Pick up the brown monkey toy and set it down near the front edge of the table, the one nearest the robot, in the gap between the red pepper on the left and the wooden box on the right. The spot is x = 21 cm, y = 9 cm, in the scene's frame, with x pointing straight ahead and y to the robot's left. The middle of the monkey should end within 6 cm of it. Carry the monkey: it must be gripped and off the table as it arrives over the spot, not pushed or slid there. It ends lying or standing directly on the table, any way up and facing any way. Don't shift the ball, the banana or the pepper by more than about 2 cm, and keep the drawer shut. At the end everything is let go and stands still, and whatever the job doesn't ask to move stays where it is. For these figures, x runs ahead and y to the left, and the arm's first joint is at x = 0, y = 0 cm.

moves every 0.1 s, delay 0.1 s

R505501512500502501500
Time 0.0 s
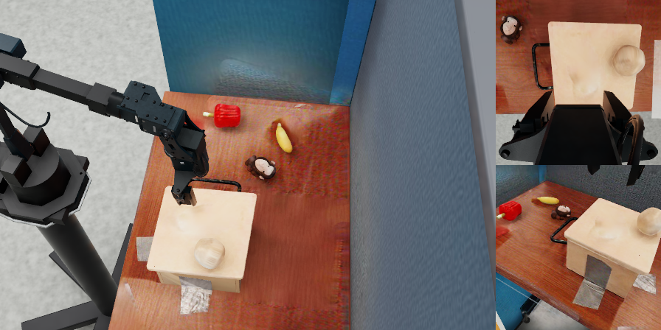C559 R480697359510600500512498599056

R510502521500504502500
R516506527500503502500
R520508531500500502500
R519510531500500502500
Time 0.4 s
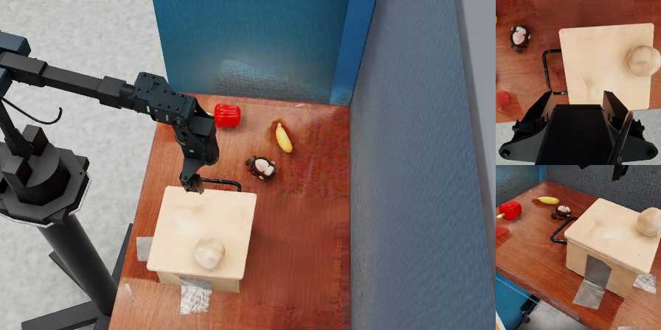C559 R485698366509600501520497598056

R520513528500501502500
R521516527500501502500
R521517525
R521520524500501502500
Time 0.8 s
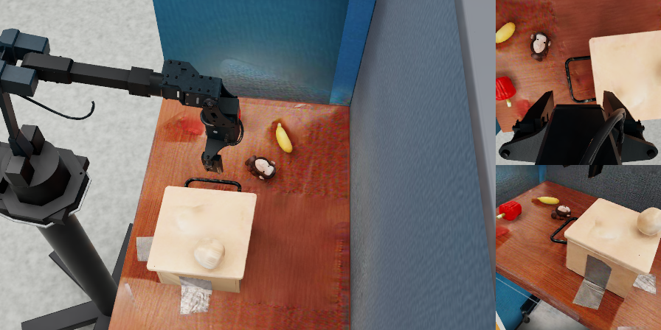C559 R492703378505600502525497597056

R524522523500502501500
R524523520499501501500
R522526518499501501500
R520527515500501501500
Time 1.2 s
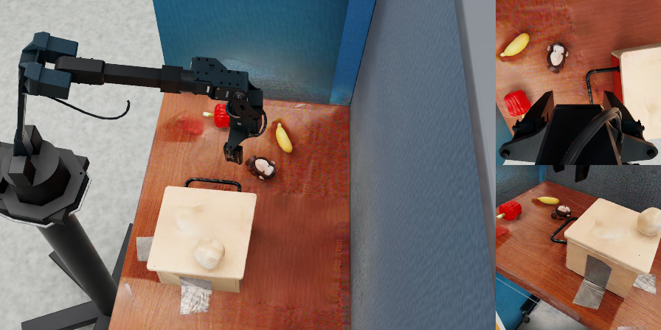C559 R500711386503600502529497596056

R517524512500501501500
R514519509
R510517505499501500500
R507515503
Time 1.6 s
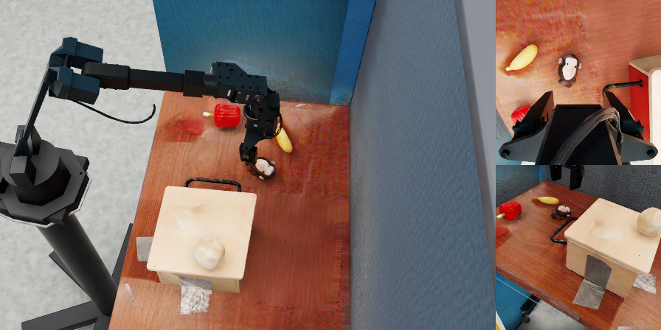C559 R506719391501600502532498595056

R506513501500500500500
R505510500
R505508500500501499500
R505508500
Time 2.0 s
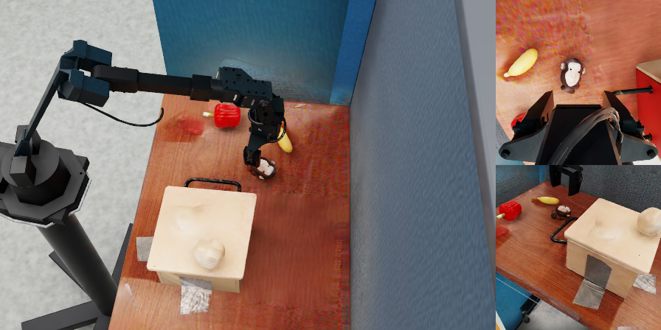C559 R507723392500600502533498594056

R505508501500501499500
R505508501
R504506501
R503503500
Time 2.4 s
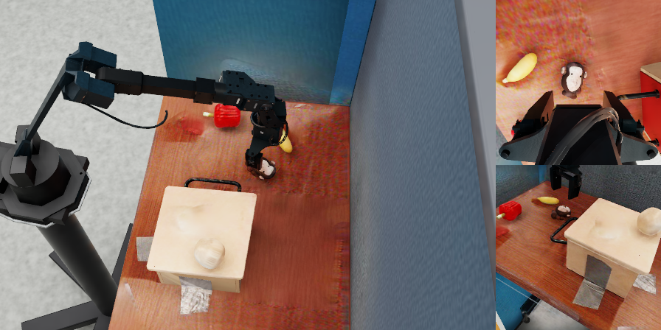C559 R508726392500600502535499594056

R503500500
R503500499
R503500499
R502500499
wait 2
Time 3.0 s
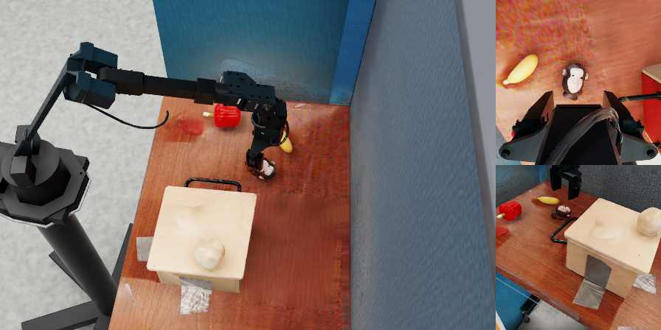C559 R509726392500600502535498594056

hold
R502515501
R503530503
R500531503
R497528502499499503500
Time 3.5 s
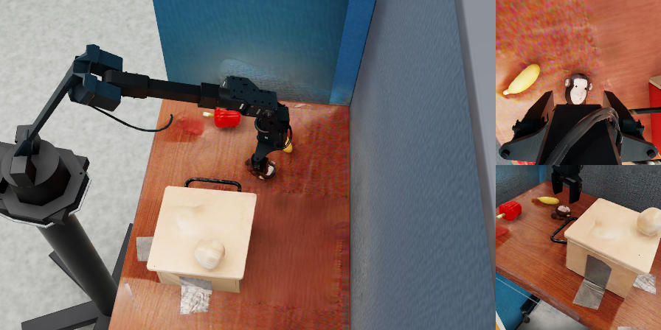C559 R511732393504600502535497594056

R497528502
R497524501
R497520499
R497513500500500501495
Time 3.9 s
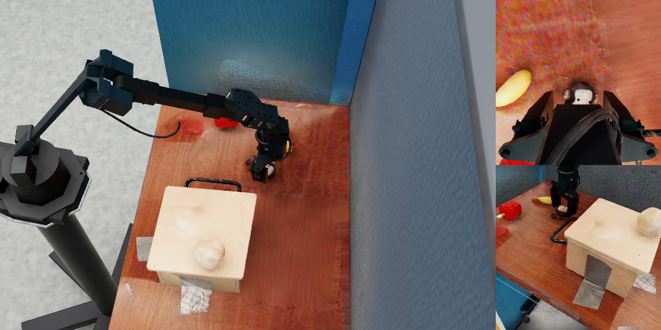C559 R511742393503600502534498594056

R497509500500500501495
R497505499500500501488
R498503500500500501488
R498501500500500501488
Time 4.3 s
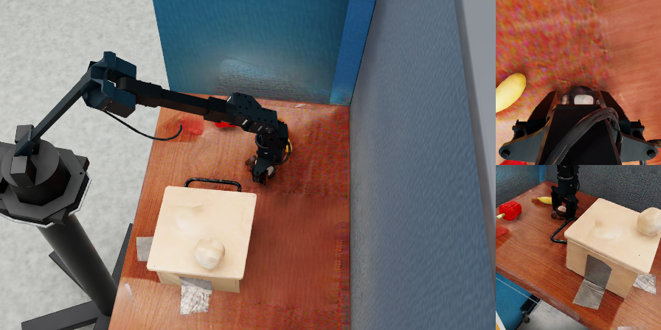C559 R511744393503600501534498594045

R498501500500500501488
R498502500500500501488
R498501500500500501488
R499501499500500501488
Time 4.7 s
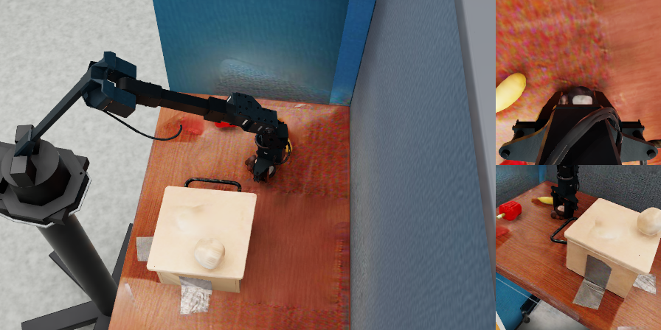C559 R511744393503600501534498594035

R499501500500500501488
R498500500500500501494
R499500500500500501494
R500492499500500500494
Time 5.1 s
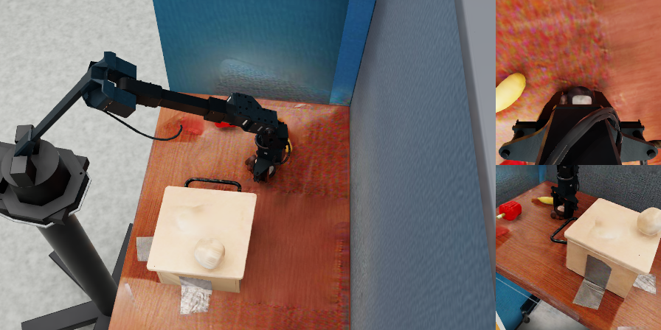C559 R511745393502600501534498594034

R499485500500500500504
R498473500
R497464500
R492463500
